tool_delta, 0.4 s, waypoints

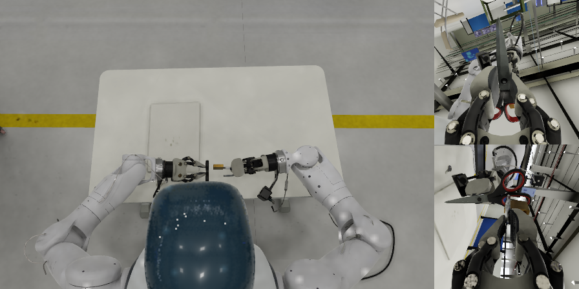R 73 1087 337, -99 3 -16, -1 -99 -17, 6. L -23 1154 353, 98 18 4, 2 -32 95, 16. Camera 1306, 2 93 36, 100 -2 0

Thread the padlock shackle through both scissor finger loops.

R500500500500500500494 L495495518501499495484
